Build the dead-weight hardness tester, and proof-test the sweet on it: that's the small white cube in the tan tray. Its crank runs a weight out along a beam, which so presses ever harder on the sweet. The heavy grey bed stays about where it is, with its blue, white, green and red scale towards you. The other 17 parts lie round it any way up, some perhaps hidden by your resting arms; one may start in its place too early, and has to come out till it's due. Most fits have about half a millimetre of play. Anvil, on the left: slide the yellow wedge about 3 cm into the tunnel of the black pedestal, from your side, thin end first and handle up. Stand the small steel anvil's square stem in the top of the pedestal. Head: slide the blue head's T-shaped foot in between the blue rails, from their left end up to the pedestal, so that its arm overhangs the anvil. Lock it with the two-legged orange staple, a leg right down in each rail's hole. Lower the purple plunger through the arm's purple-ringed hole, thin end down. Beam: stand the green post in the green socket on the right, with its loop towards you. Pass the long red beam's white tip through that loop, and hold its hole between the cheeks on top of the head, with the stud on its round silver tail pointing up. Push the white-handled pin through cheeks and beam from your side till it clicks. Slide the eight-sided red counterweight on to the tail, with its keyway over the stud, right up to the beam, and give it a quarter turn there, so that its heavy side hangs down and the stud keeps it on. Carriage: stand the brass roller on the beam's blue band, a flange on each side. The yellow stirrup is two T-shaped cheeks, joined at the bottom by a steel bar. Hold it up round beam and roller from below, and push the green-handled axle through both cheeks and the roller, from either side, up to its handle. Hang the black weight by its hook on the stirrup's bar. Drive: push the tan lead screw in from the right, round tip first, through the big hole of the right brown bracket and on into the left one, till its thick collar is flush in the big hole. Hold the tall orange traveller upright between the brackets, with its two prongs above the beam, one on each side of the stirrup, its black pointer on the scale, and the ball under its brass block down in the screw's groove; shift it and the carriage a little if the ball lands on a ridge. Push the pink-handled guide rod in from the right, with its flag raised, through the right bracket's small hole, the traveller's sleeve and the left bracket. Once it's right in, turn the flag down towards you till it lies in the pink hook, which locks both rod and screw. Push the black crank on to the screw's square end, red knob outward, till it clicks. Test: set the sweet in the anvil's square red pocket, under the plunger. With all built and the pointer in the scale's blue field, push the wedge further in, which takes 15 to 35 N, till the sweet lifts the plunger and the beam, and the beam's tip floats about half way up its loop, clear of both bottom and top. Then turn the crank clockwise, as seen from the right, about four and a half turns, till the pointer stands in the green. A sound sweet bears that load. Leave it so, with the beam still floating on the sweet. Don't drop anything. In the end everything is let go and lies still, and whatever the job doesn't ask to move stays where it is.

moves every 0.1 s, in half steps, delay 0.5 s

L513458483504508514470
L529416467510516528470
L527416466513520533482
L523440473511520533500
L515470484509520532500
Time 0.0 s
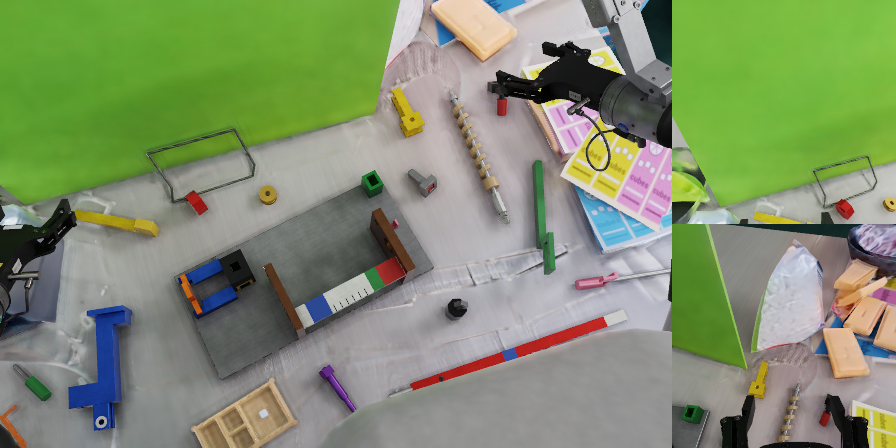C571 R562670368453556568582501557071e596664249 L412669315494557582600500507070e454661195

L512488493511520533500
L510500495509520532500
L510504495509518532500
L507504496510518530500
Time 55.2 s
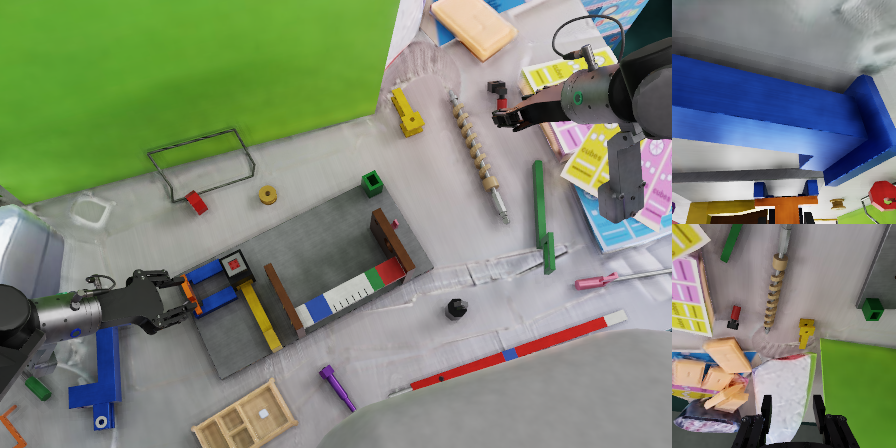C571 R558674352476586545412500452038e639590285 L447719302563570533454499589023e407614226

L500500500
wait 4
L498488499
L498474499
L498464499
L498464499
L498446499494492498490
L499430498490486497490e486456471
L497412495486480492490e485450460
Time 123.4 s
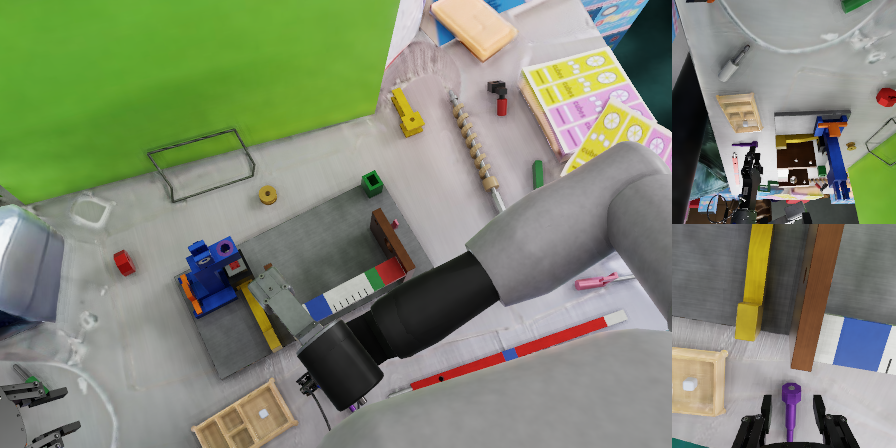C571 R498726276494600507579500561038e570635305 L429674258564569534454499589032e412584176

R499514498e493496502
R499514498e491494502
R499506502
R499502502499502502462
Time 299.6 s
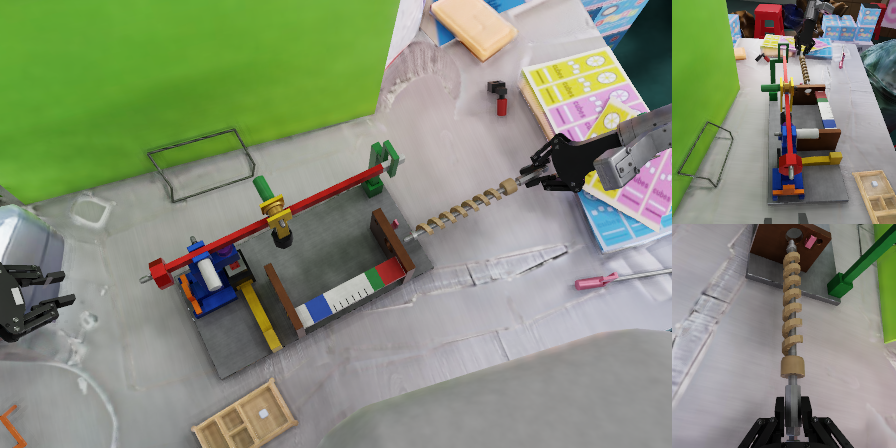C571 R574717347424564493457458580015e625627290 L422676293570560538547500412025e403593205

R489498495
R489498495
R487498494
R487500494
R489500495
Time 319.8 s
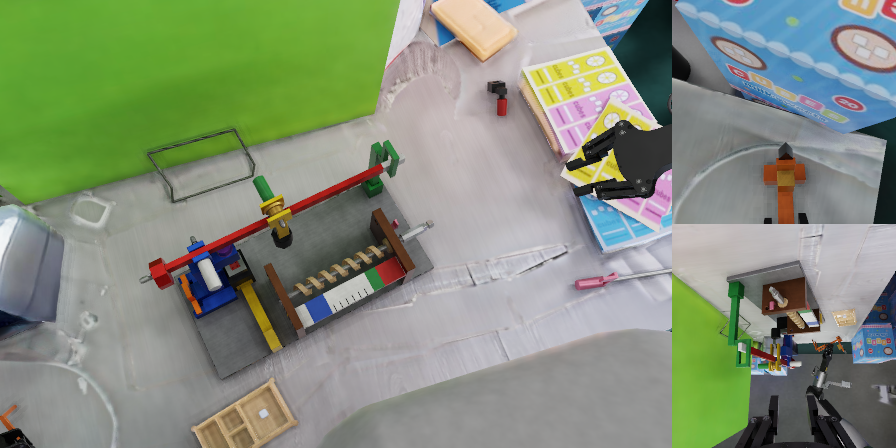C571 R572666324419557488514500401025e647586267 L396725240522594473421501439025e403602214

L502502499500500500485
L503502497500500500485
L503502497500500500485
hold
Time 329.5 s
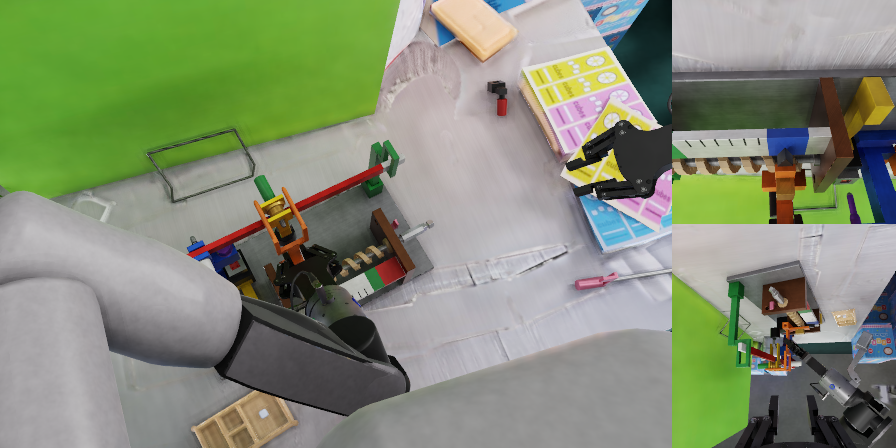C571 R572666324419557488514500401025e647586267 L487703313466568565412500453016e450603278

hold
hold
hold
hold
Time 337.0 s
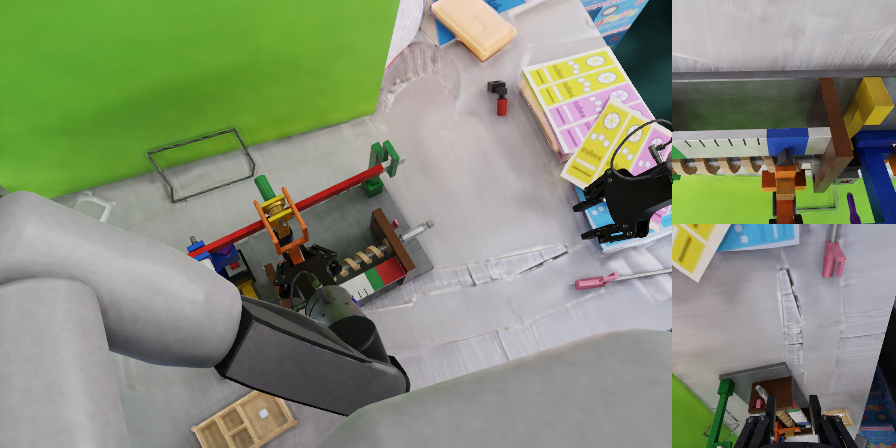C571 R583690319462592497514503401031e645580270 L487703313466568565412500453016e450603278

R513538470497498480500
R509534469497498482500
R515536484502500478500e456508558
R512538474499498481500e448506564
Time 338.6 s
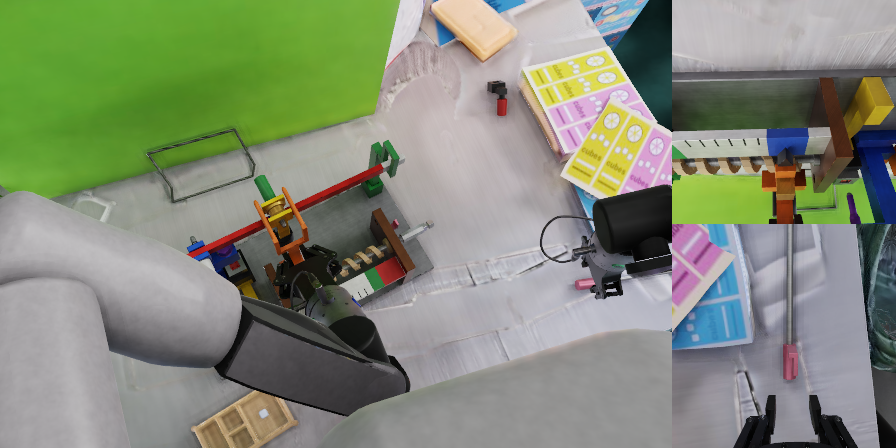C571 R595716308520598503516500401031e624584302 L487703313466568565412500453016e450603278

hold
R501524502
R505542504502500501500
R506544500
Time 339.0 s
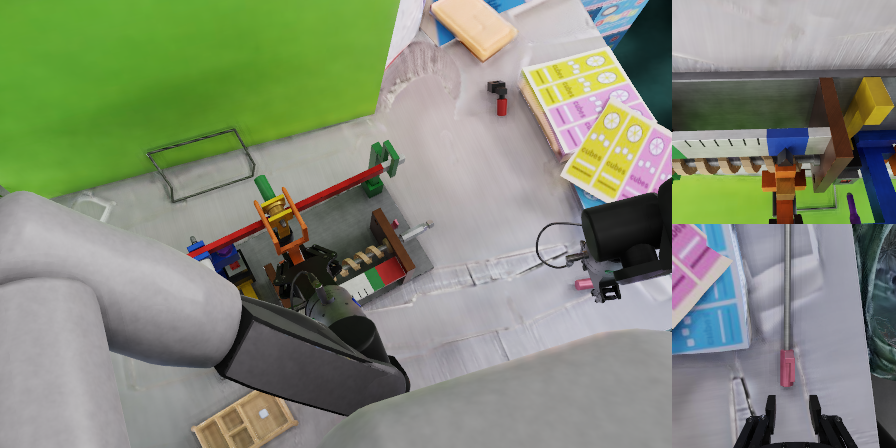C571 R596717307523597503516499401031e621587304 L487703313466568565412500453016e450603278

R506524495
R504520499
R504522501
R504522499
R502516499
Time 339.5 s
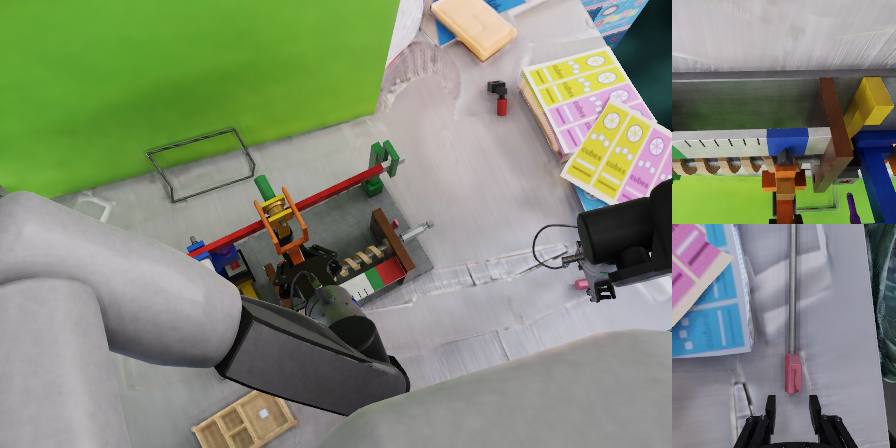C571 R596723308523597504516501401031e620590305 L487703313466568565412500453016e450603278

R502514501
R502514501
R502514501
R502514501
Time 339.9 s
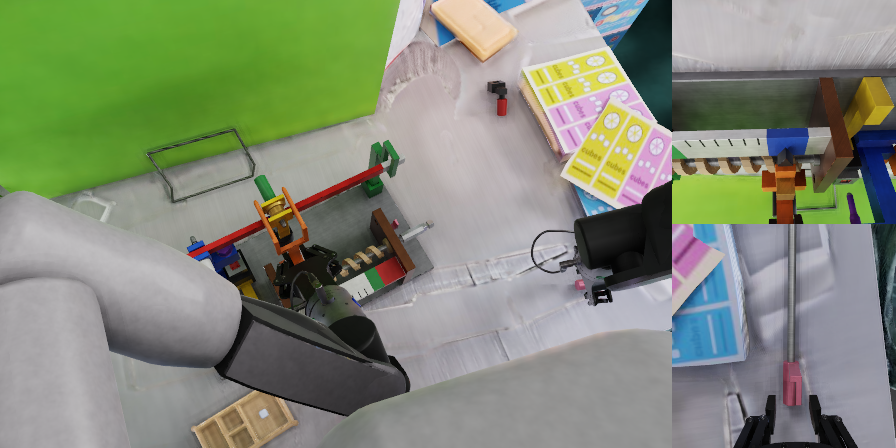C571 R597727308523597504516500401031e619593306 L487703313466568565412500453016e450603278

R504510501501500502500
R506506500
R504502499
hold
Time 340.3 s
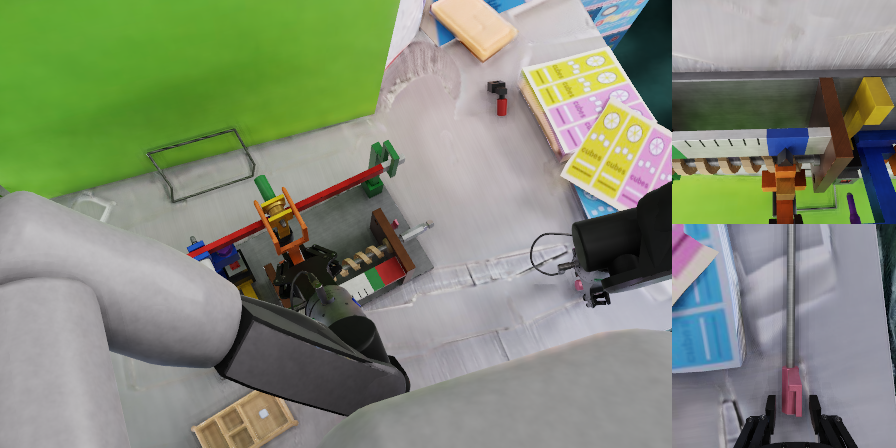C571 R598730308523597504516500401031e618595306 L487703313466568565412500453016e450603278

hold
hold
R500500500500500500470
R500500500500500500470
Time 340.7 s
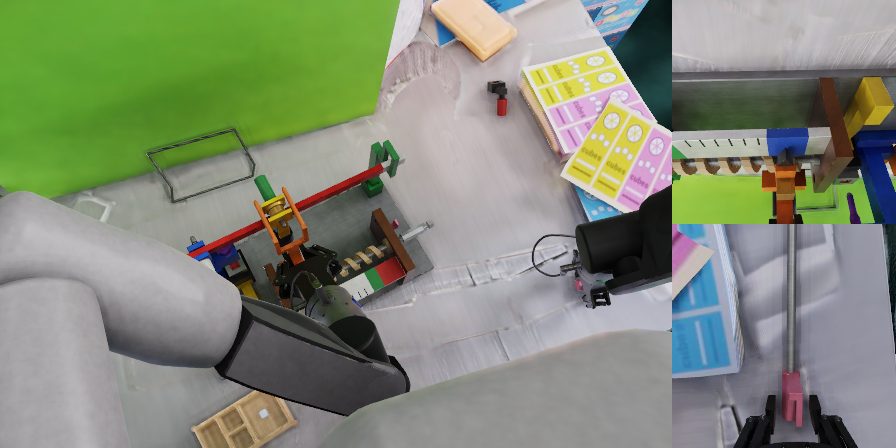C571 R598731308522597505516501401031e618595306 L487703313466568565412500453016e450603278

R500500500500500500483
R500500500500500500486
R500500500500500500486
R500500500500500500486
hold
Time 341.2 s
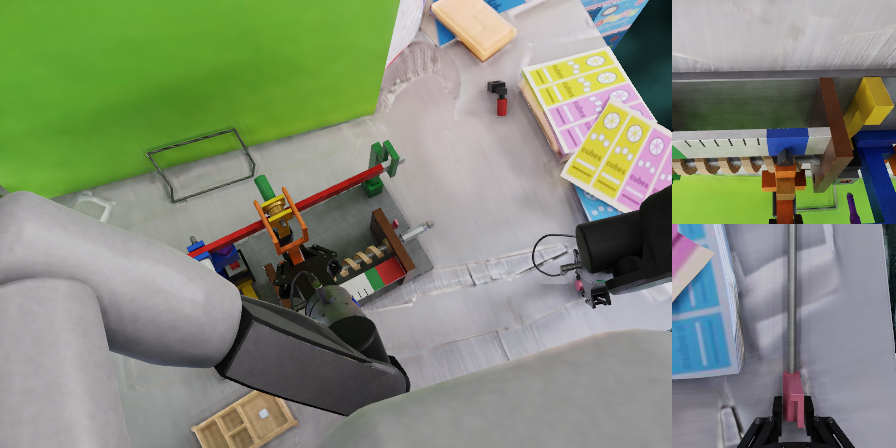C571 R598731308522597505516501401016e618595306 L487703313466568565412500453016e450603278

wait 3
R501476498
R501452498
R500426500501510502490
R502414499500518506490
R501400496500528508490
R501392498502536509490
R492406506503540511490e550444423
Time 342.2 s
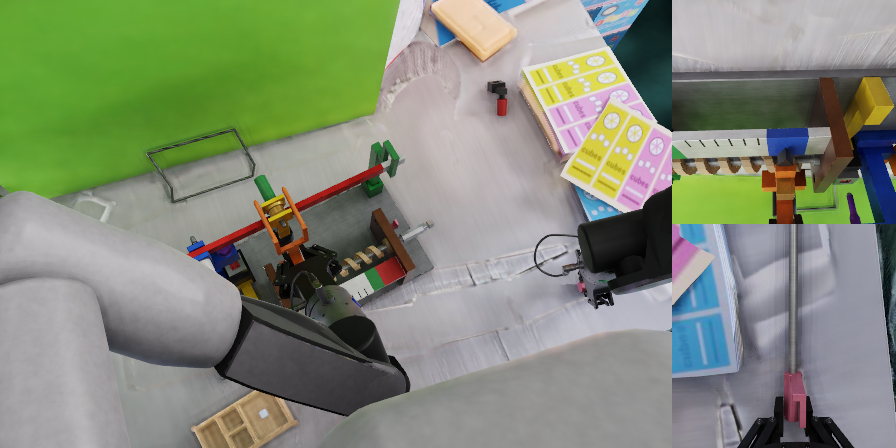C571 R599727307522597504516500401016e621591304 L487703313466568565412500453016e450603278

R489424516502540513490e530452440
R492450527503536509490
R490472528503538509490
R488488526501540511490
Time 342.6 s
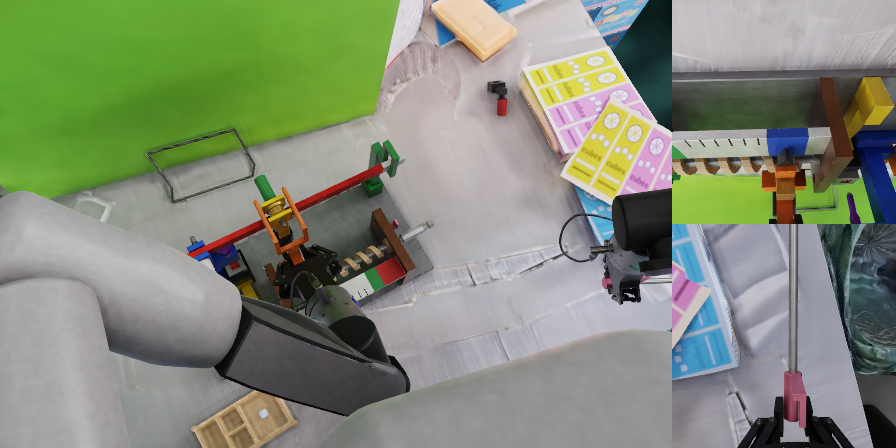C571 R601708304520598497497497400016e631581293 L487703313466568565412500453016e450603278

R490492526499540510490
R490494526499538510490e506508493
R490496526500538508490e501500498
R496496526498538506490
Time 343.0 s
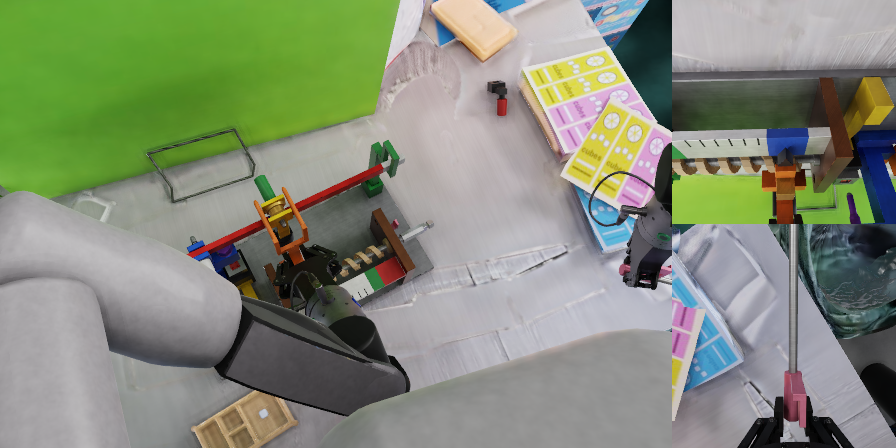C571 R600698305512599492469496405016e638576282 L487703313466568565412500453016e450603278

R494496521498538508490
R491496524499538510490e501498498
R490494526500538508490e494484507
R501496525498536506490
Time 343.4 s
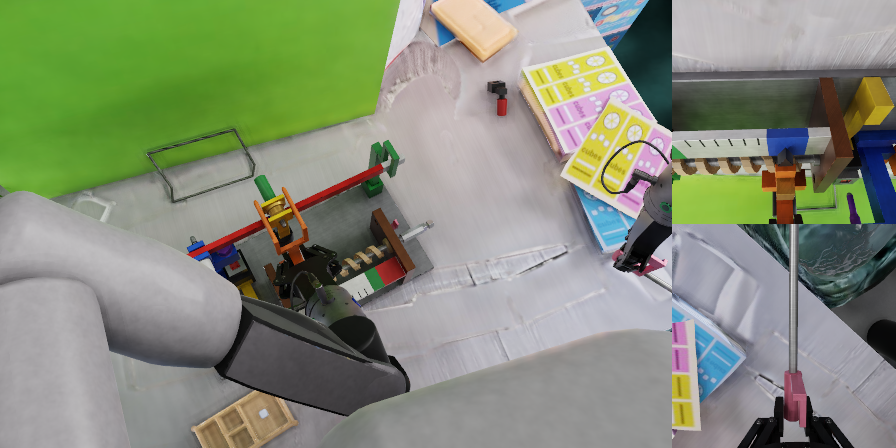C571 R597696310502599488444491418016e641579279 L487703313466568565412500453016e450603278

R495498524498536508490
R492498527498538508490
R490498528498538508490e493490510
R488500532498538508490e489486516
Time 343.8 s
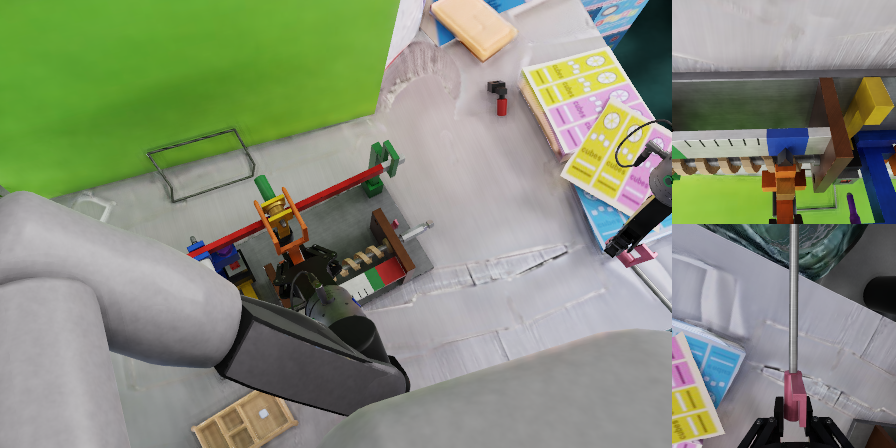C571 R595695314492599487423485438016e642581278 L487703313466568565412500453016e450603278

R497504530496538505490
R491504531498538508490
R488504534498538508490
R486504533496538507490
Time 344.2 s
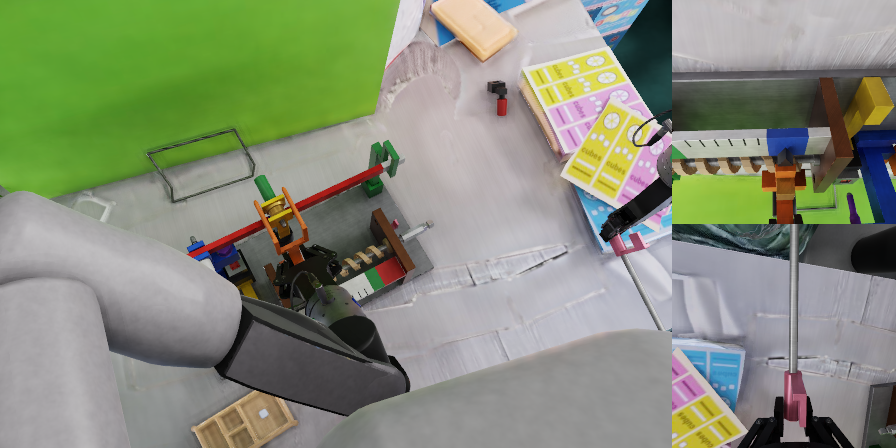C571 R593695319481598489410478462016e642581278 L487703313466568565412500453016e450603278

R486506531496538507490
R489506530498536508490
R489506530498536508490
R488504532496538507490
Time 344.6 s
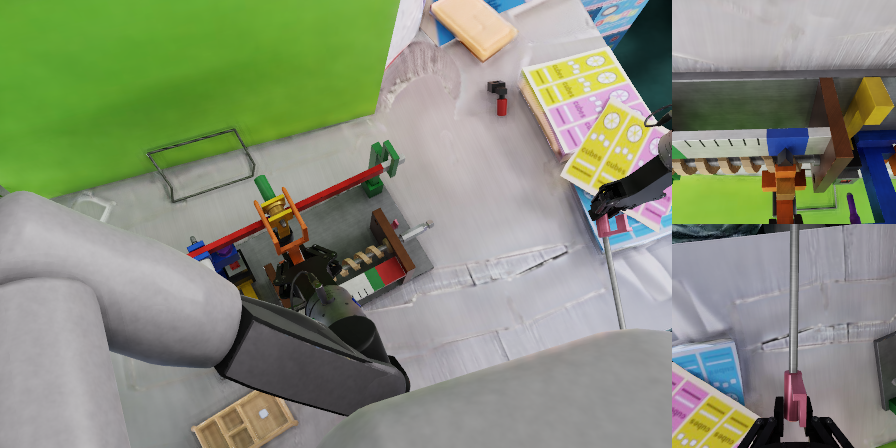C571 R590695326474596493404473489016e641580280 L487703313466568565412500453016e450603278

R488504532496538507490
R488506532498536508490
R489506530498536508490
R489506530496538507490
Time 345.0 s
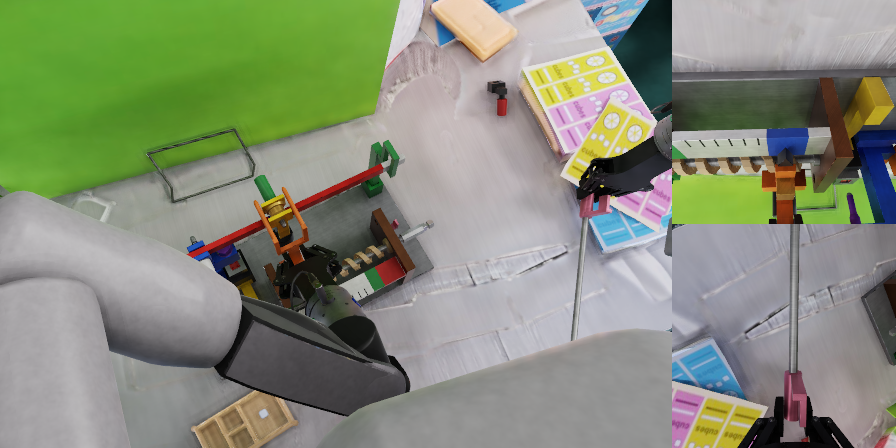C571 R587696333466594499407467517016e640582282 L487703313466568565412500453016e450603278

R486504531496538507490
R486510533496536507490
R486514533496536507490
R485534537496534505490
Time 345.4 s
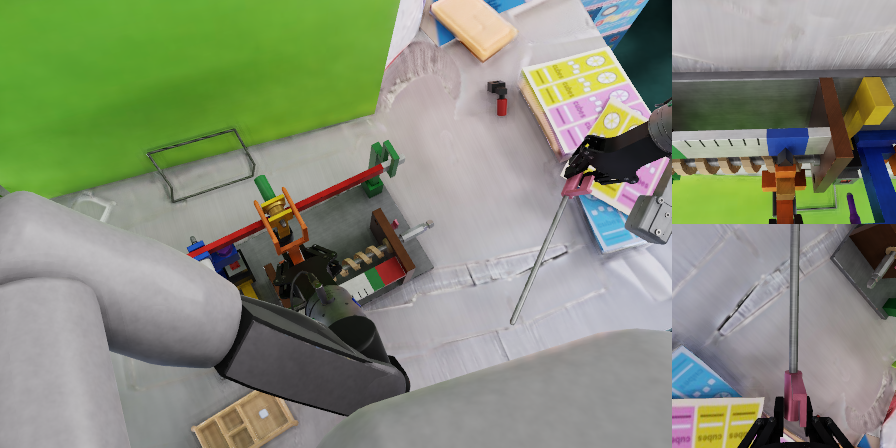C571 R584696340461592507418462543016e639583283 L487703313466568565412500453016e450603278

R480548540496530505490
R486548527495520503490
R489546517496516501490e476526532
R486540519498514501490e480528525
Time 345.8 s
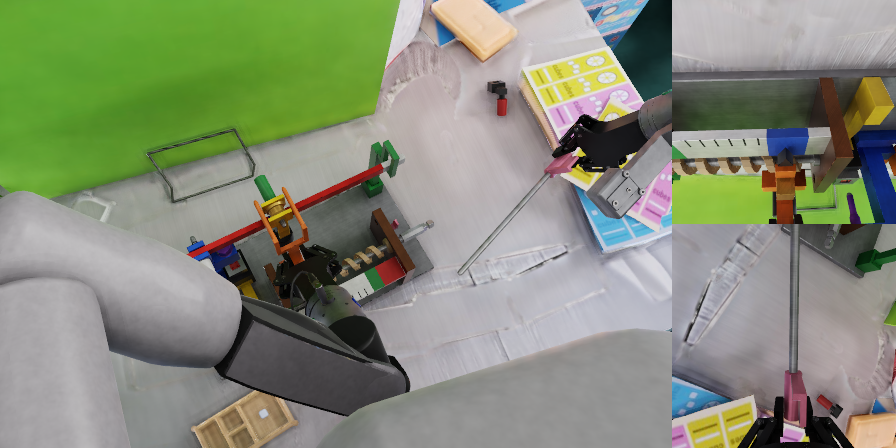C571 R581697348459590517436459565016e636583288 L487703313466568565412500453016e450603278

R485534514499512504490
R488528511499508502490
R491524508498506499490
R494514507
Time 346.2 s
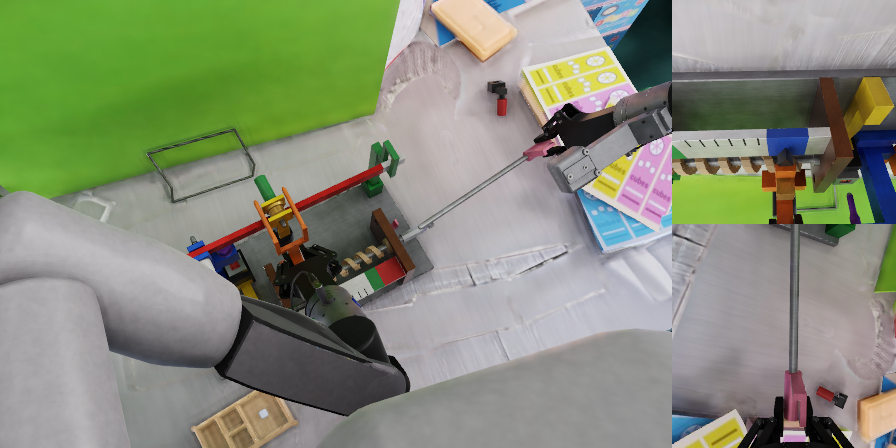C571 R577705355460589523450458576016e630585296 L487703313466568565412500453016e450603278

R494508500
R490508497499502502490
R487508496
R489508495
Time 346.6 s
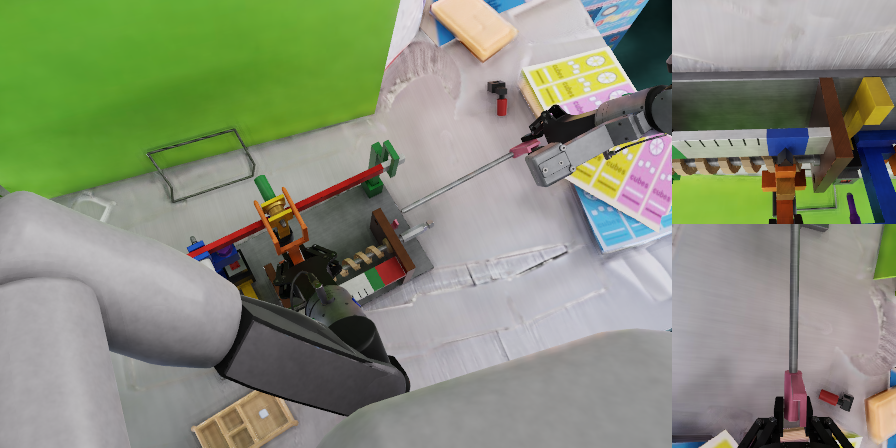C571 R574711358460588525457458580016e627589299 L487703313466568565412500453016e450603278

R488508497
R489508495
R493504496
R496500499
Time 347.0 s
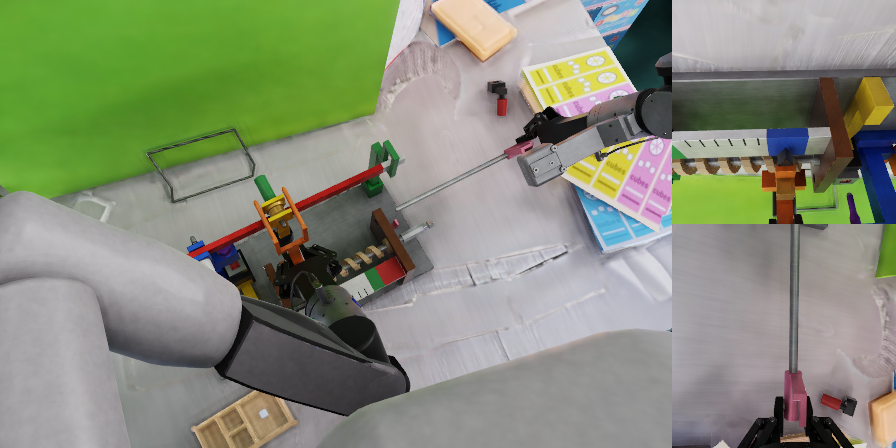C571 R573713358460588525458458580016e625590301 L487703313466568565412500453016e450603278

R496498499
hold
hold
hold
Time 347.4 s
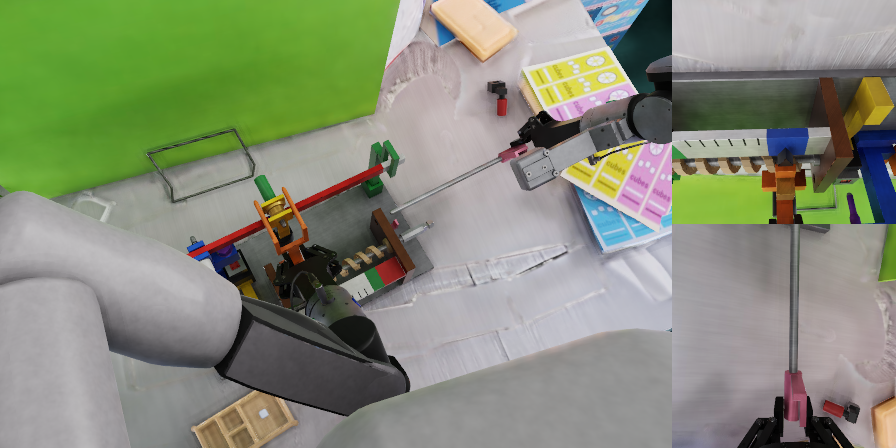C571 R572714358460588525458458580016e624590302 L487703313466568565412500453016e450603278

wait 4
R494500498
R491500495
R489500495
R487500494
R489498495
R489498495
R490500497
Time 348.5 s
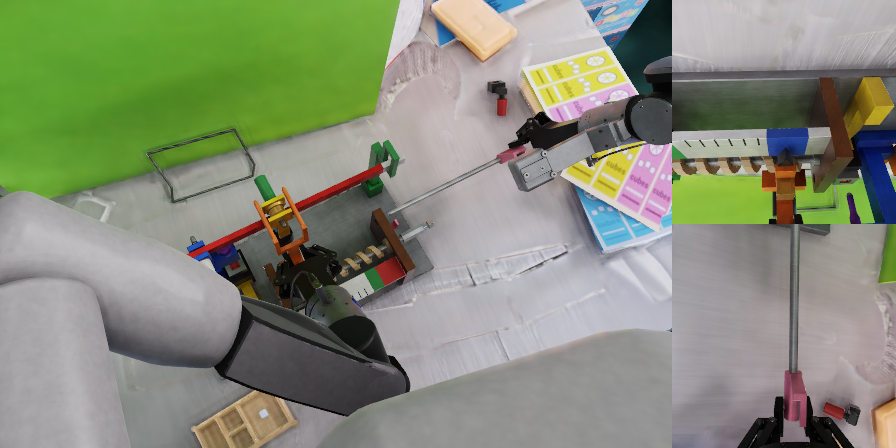C571 R571714357460588525458458580016e624590302 L487703313466568565412500453016e450603278

R488500497
R488500497
R487498496
R492498498
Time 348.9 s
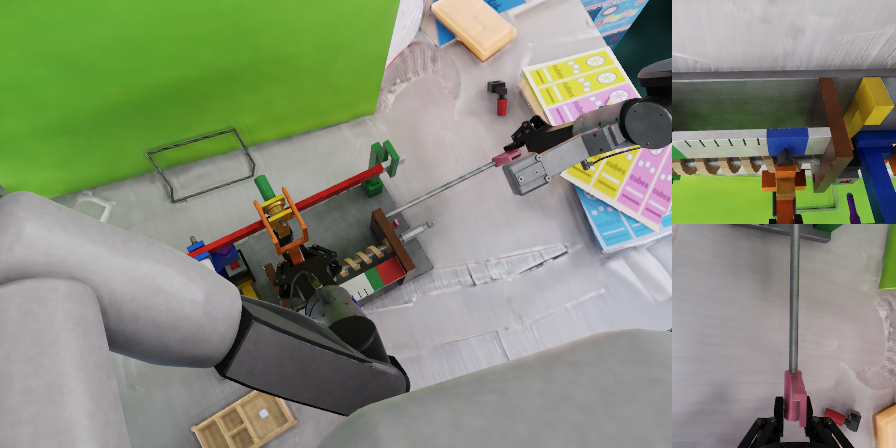C571 R569714356460588525458458580016e624590302 L487703313466568565412500453016e450603278

R496498501
hold
hold
hold
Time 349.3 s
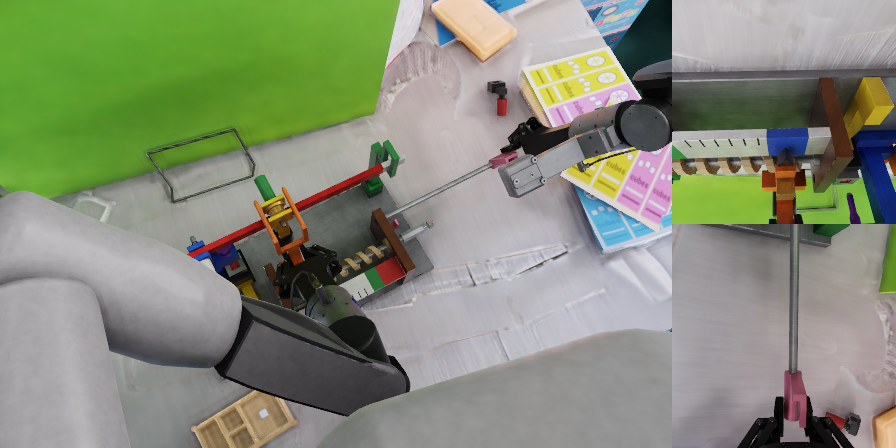C571 R567714355460588525458458580016e623590302 L487703313466568565412500453016e450603278

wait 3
R494500498
R493502494
R490502493
R488502490
R488502490
R488502490
R488502490
R488502490
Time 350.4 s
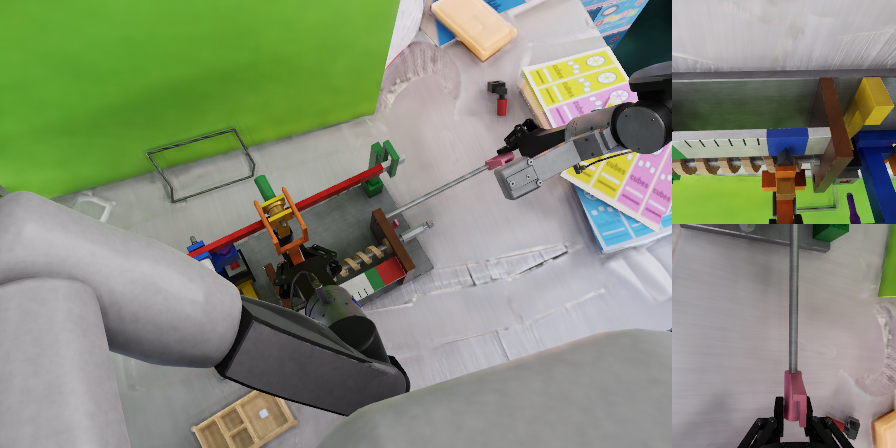C571 R566714354460588525458458580016e623590303 L487703313466568565412500453016e450603278

R488502492
R488504492
R488502490
R490502491
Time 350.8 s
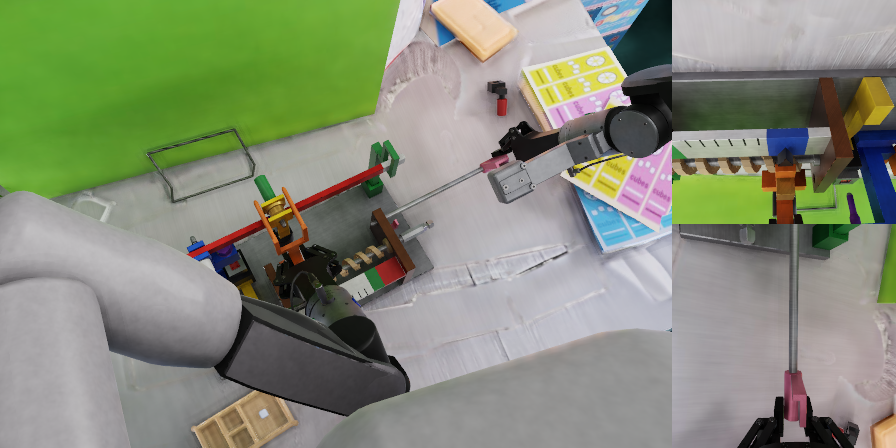C571 R563714353460588525458458580016e623590303 L487703313466568565412500453016e450603278

R490502491
R490502491
R488502490
R488502490
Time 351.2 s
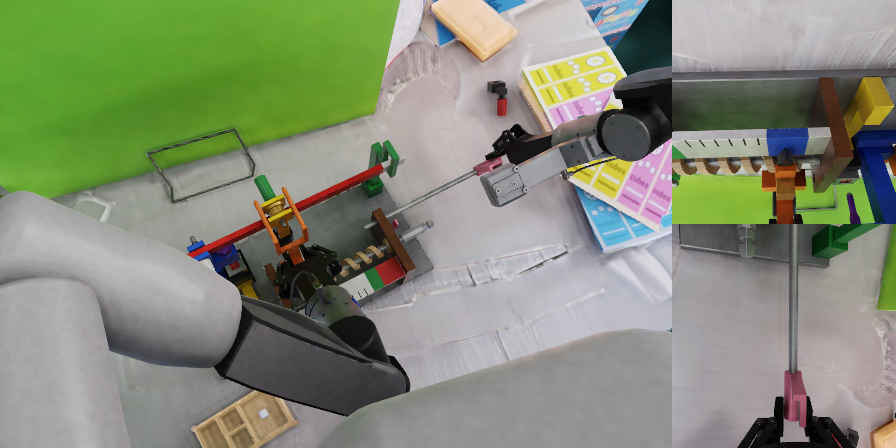C571 R561714352460588525458458580016e622590304 L487703313466568565412500453016e450603278

R488502490
R488504490
R486504490e502508499
R488502490e503508497
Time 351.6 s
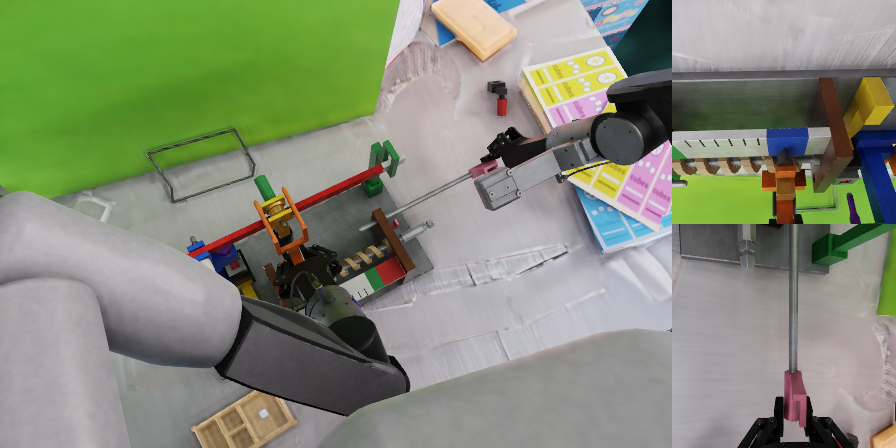C571 R559714351460588525458458580016e621590304 L487703313466568565412500453016e450603278

R492502491
R490502491
R488502490
R488502490
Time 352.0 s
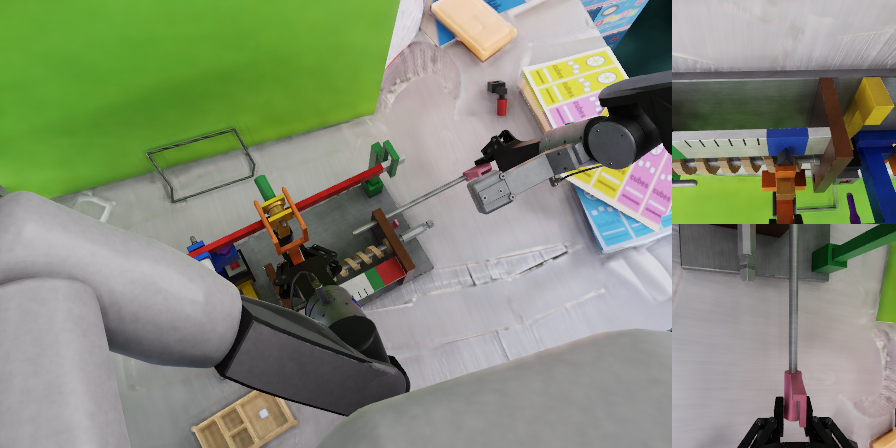C571 R556714349460588525457458580016e621590304 L487703313466568565412500453016e450603278

R488502490
R488502490
R488502490
R488502490
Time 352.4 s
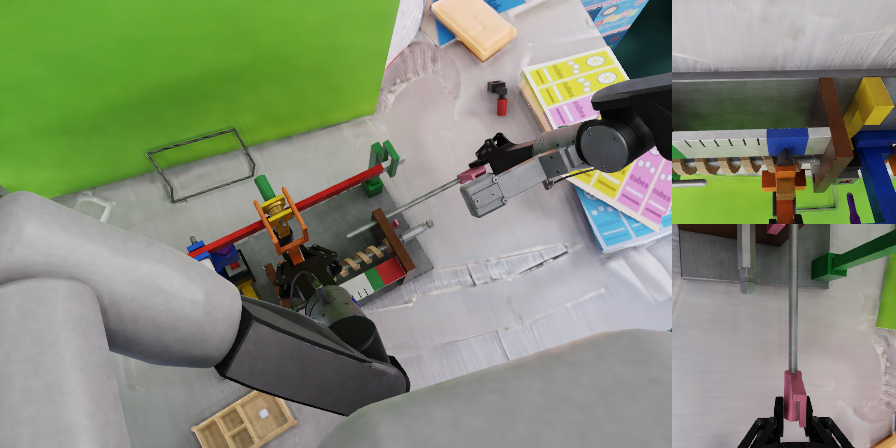C571 R554714348460588525458458580016e621591304 L487703313466568565412500453016e450603278

R488502490
R488502490
R488504490
R488502490
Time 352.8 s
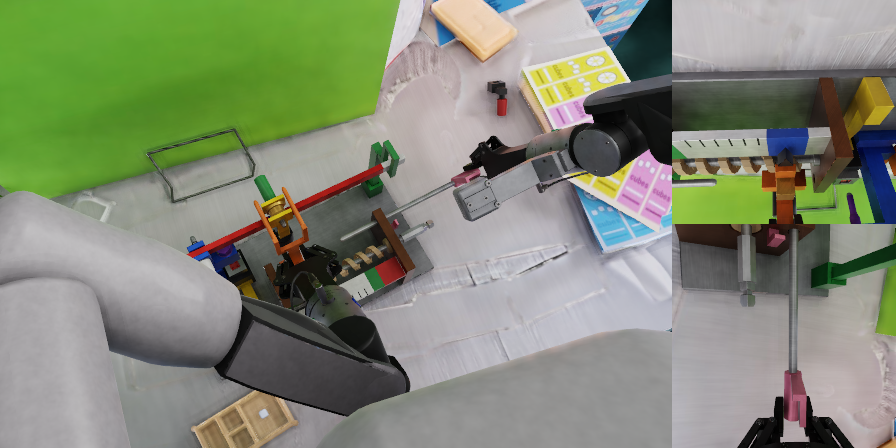C571 R552714347460588525458458580016e620591305 L487703313466568565412500453016e450603278

R488502490
R488502490
R488502490
R488502490
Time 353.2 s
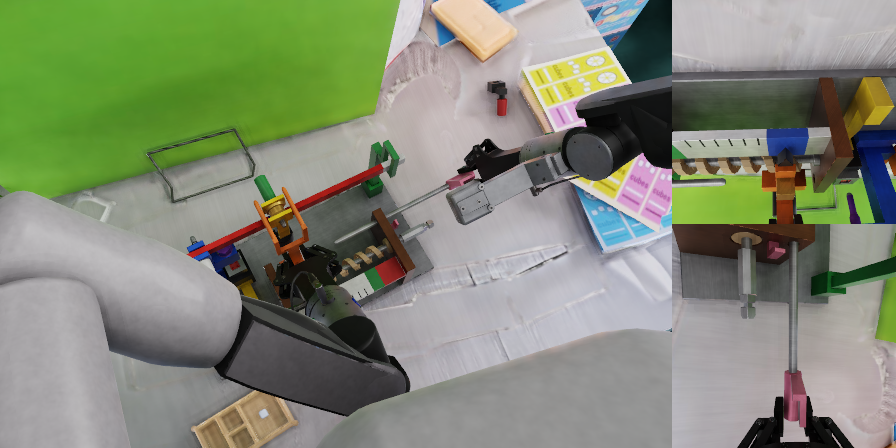C571 R550714346460588525458458580016e619591306 L487703313466568565412500453016e450603278

R488502490
R488502490
R490502493
R492502493
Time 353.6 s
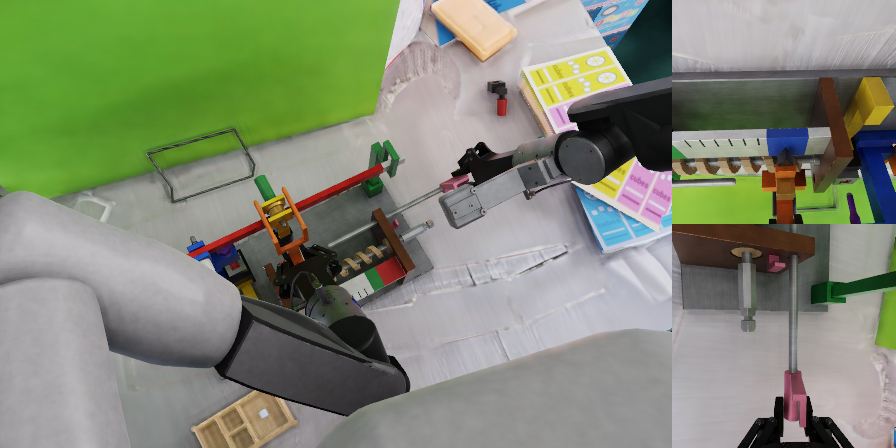C571 R548714345460588525458458580016e618591306 L487703313466568565412500453016e450603278

R495502494
R497502497
hold
hold
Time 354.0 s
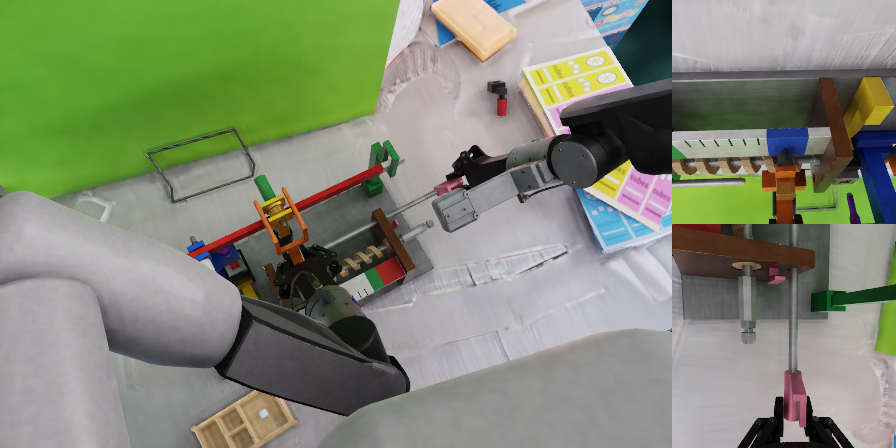C571 R545714343460588525458458580016e618592307 L487703313466568565412500453016e450603278

hold
R497502497497500497490
R492500498492500493490
R490500497486500492490
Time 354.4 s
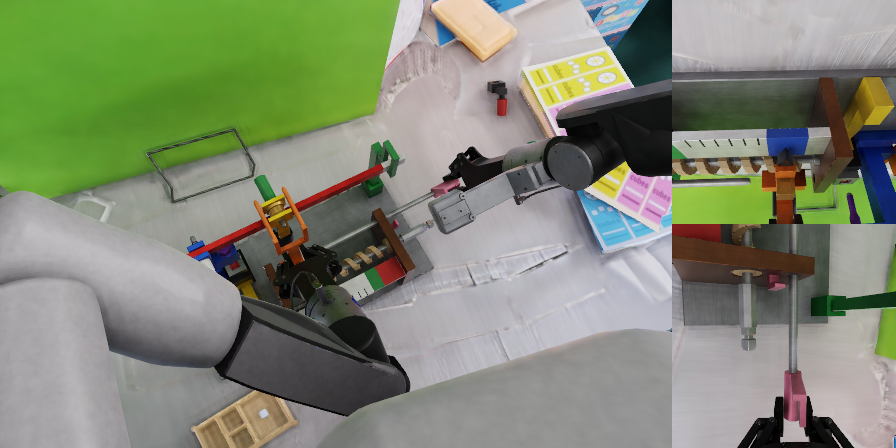C571 R545714343460588525458458580016e618593307 L487703313466568565412500453016e450603278

R493496494485500494490
R497496497492500498490
hold
hold
hold
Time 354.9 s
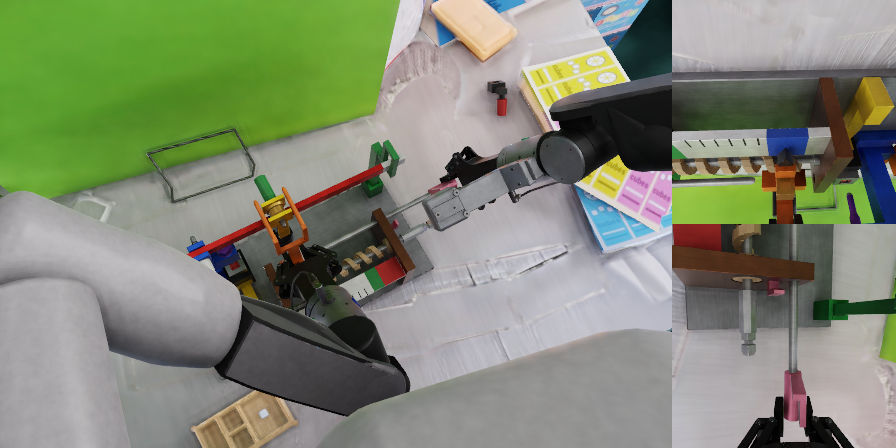C571 R543714342463591519456465583016e618594307 L487703313466568565412500453016e450603278

hold
R501500502501500502490
R503502503503500505490
R507506504502500507490
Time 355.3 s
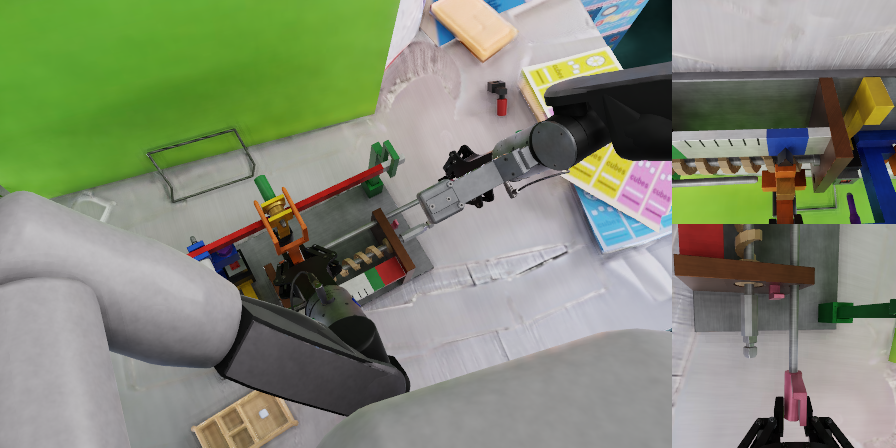C571 R543714342465592516456468584016e618595307 L487703313466568565412500453016e450603278

R511508505502500507490
R513508506502502507490
R513510506502502507490e497494503
R511508505e494494505
R508504507
R509502505
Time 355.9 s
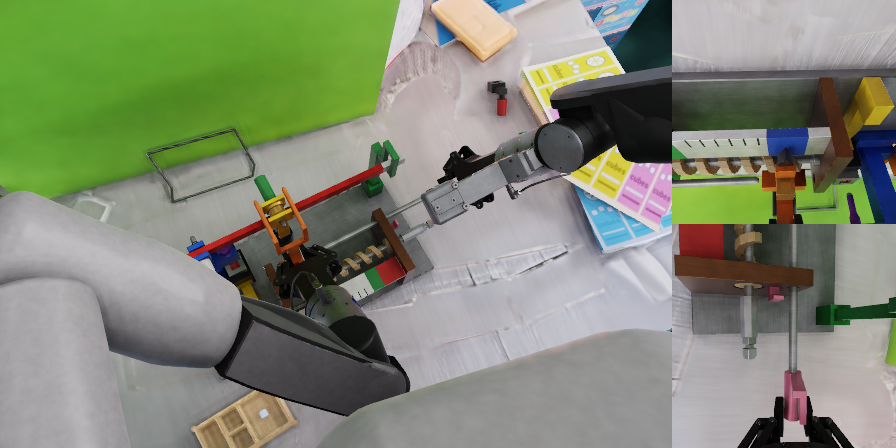C571 R543714342460590517456465583016e618595306 L487703313466568565412500453016e450603278

R509502505
R509502505
R507502504
R507502504
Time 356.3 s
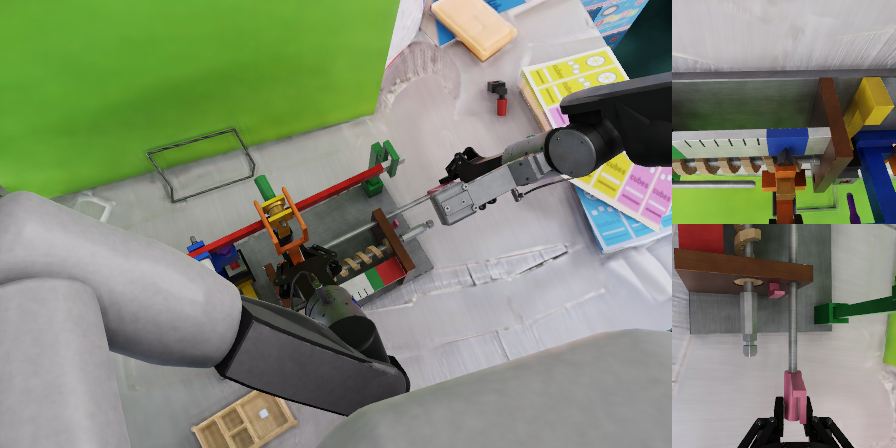C571 R543715342456588517458463583016e618594307 L487703313466568565412500453016e450603278

R507502504
R507502504
R507502504
R505502504
R506502502
R504502501501500498516
R504502501501500498516
R499500498500500500513
R498500493
R496502493
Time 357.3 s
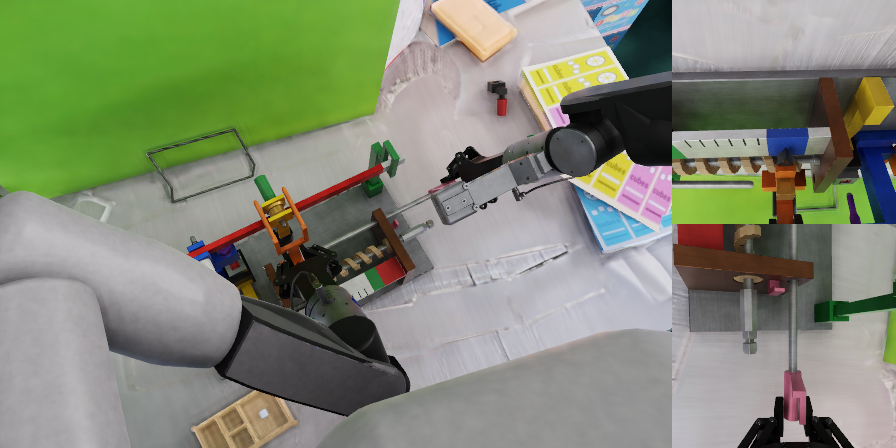C571 R544715343457588518458463583016e618594307 L487703313466568565412500453016e450603278

R497502491
R497502491
R508476486
R523448480
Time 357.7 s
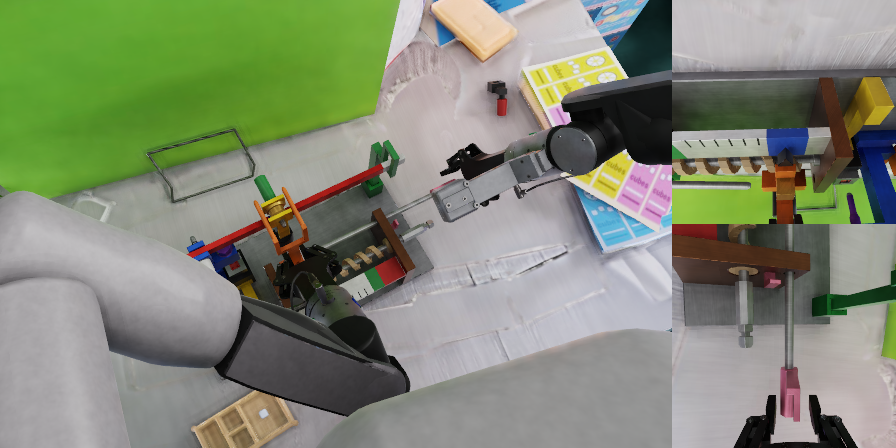C571 R545715344458589519459462583031e619593306 L487703313466568565412500453016e450603278

R531430480499496504500
R533424481498494506500
R540414478499490510500e573476422
R545404476500484515500e580496399
R548414472501484519500
R546426472501488523500
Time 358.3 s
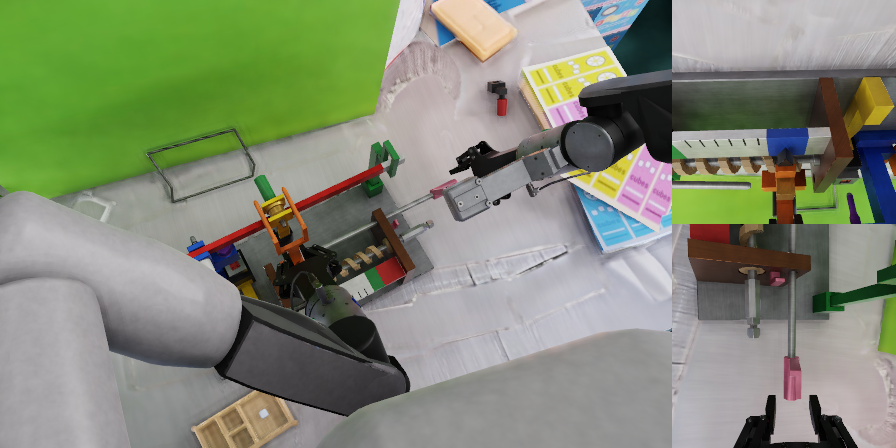C571 R549707341457589518457463583031e626590300 L487703313466568565412500453016e450603278

R543464461504496528500
R538490457509500534500
R523504465504502522500
R522524467501506517500
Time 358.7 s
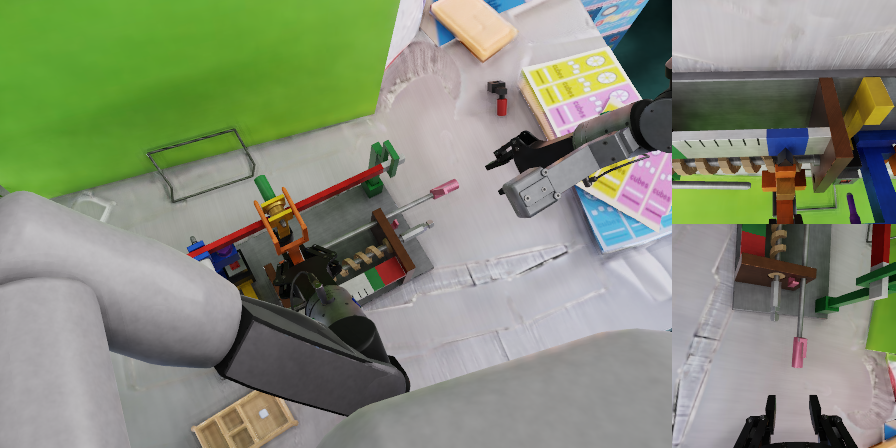C571 R560690336449585511451461578031e640592281 L487703313466568565412500453016e450603278

R522536454506504523500
R531548445503506524500
R525552451499506523500
R520558460497506524500
